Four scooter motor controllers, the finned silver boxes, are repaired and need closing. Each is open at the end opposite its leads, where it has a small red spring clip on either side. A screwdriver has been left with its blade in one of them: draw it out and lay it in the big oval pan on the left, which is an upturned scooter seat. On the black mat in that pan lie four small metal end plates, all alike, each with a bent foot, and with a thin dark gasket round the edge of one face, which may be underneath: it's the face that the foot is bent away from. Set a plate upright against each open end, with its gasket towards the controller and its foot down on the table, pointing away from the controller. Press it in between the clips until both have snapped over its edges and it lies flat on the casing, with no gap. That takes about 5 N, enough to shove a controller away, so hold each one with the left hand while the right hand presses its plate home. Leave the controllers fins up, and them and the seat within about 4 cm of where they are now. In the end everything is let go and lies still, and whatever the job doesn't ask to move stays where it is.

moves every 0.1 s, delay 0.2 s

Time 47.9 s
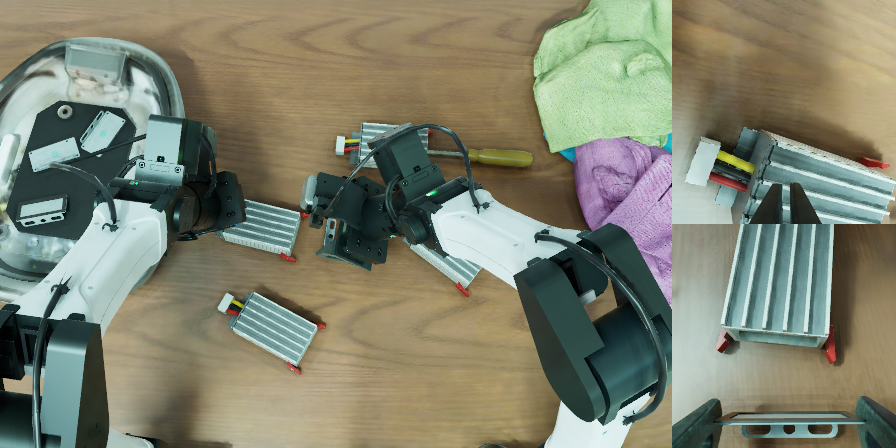C571 R497720320434574510515500599064 L468712328524589537594469514004

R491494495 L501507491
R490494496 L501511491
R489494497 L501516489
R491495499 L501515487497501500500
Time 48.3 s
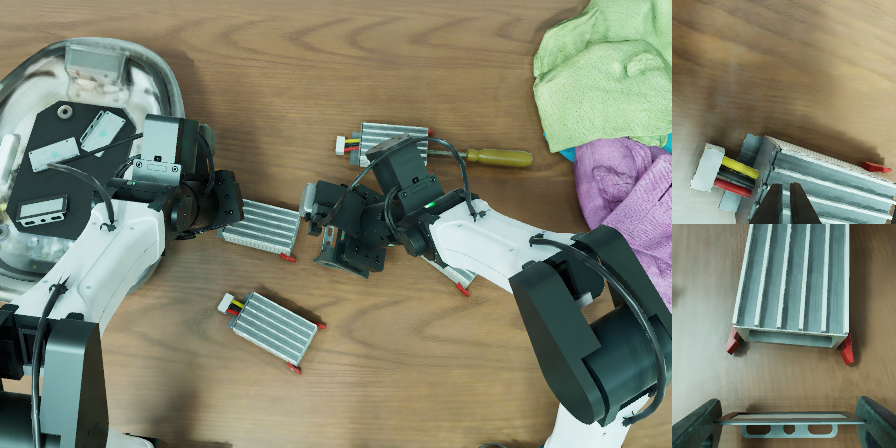C571 R496721318433573510515501599064 L467712329524589539594468513004

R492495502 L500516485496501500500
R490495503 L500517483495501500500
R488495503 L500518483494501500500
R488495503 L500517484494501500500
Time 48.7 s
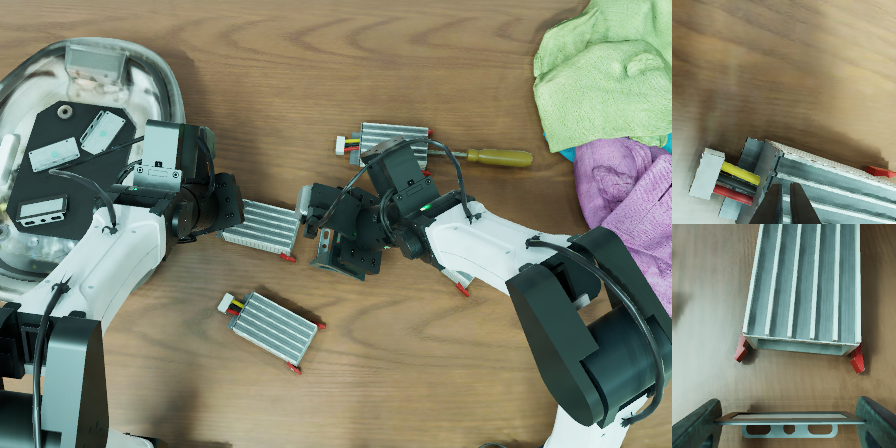C571 R495721318432573509515502599064 L467714329525588540594468513004

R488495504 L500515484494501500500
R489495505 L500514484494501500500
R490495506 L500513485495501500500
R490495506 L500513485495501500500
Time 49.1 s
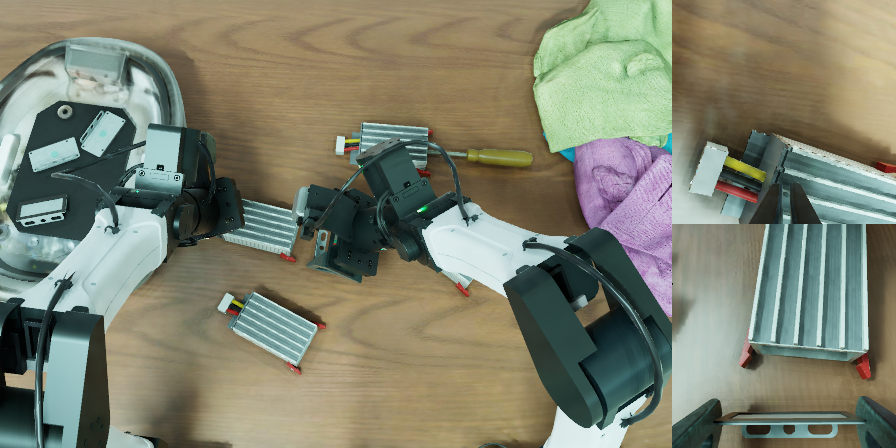C571 R494721317433573509515502599064 L467715328524589538594469513004

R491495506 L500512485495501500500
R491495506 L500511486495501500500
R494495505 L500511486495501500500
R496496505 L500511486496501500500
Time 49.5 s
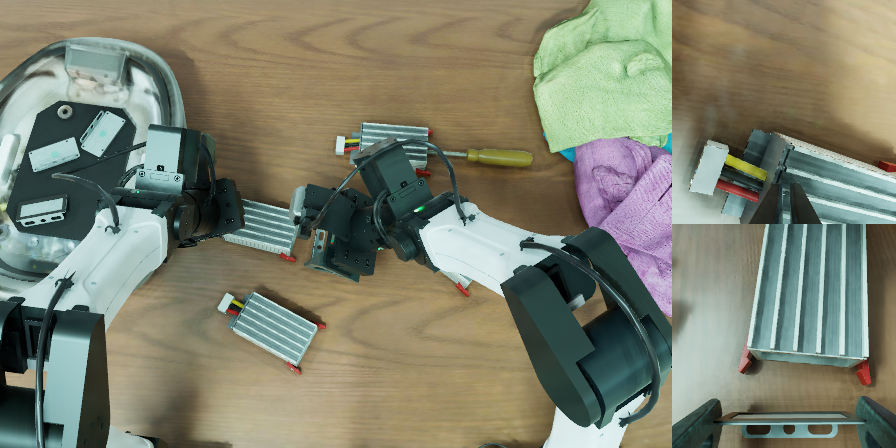C571 R493721317433573509515501599064 L467716328524589538594469513004

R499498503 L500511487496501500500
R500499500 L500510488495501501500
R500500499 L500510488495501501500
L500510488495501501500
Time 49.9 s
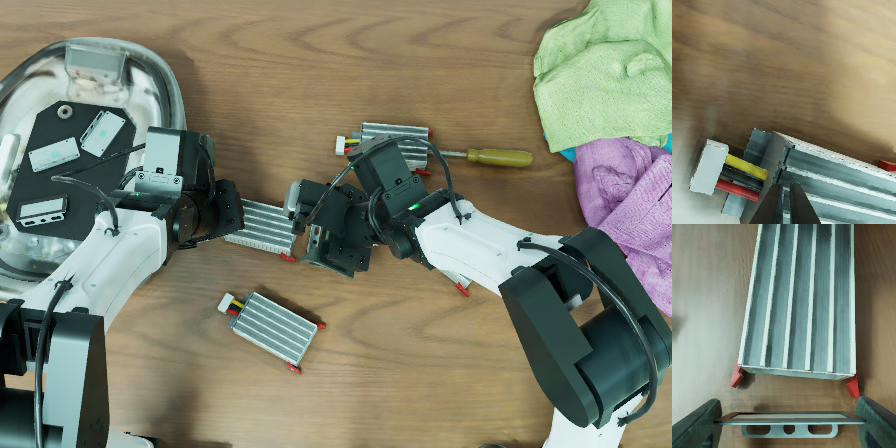C571 R492720319433573511516500599064 L467716328525589539594468513004

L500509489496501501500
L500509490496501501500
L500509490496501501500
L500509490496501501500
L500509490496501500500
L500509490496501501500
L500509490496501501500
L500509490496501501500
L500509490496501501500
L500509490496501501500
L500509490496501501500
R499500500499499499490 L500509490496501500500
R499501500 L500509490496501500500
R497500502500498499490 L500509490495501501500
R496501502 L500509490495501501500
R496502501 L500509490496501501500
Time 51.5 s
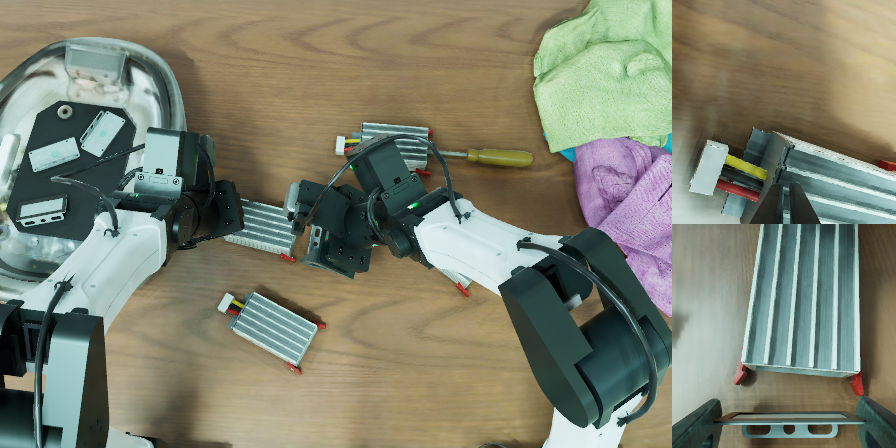C571 R492720318434574510516501599064 L467716327525589539594468513004

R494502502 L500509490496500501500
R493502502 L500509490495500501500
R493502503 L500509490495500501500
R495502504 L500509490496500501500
